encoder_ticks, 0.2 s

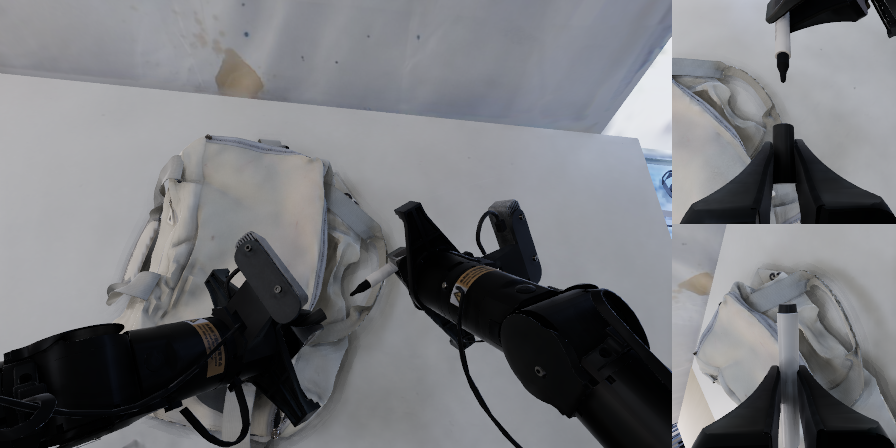R joints 34 79 -55 9 26 75, 314 -76 212, 57 43 -71, -51 -49 -71, 12. L joints -57 72 -49 14 26 -20, 224 23 208, 50 -49 -72, -71 -71 0, 13. Camera 83 -32 640, 53 8 -84, 15 -99 0
2437,2946,1417,2149,2347,2906,12,1401,2863,1494,2208,2348,1817,13

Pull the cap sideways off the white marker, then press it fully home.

2437,2946,1417,2149,2347,2906,0,1415,2916,1442,2186,2343,1839,0
